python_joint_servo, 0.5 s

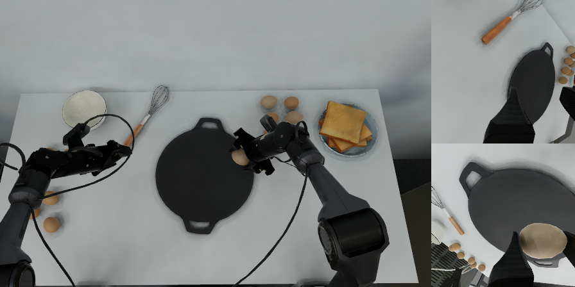R joints 14 109 -75 33 51 40, 370 -111 98, 8 47 -88, -69 -61 -39, 55. L joints 6 92 -58 -47 47 13, 364 215 147, 37 -49 -79, 24 -77 59, 59. Camera 67 -48 985, 36 1 -93, -2 -100 -1
right.servo_j([0.238, 1.895, -1.306, 0.570, 0.895, 0.701])
right.gripper.move(0.055)
left.servo_j([0.113, 1.603, -1.009, -0.828, 0.826, 0.226])
left.gripper.move(0.059)

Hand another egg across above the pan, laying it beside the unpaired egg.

right.servo_j([0.096, 1.805, -1.243, 0.098, 0.762, 0.217])
right.gripper.move(0.050)
left.servo_j([0.271, 1.901, -1.450, -0.171, 1.055, -0.153])
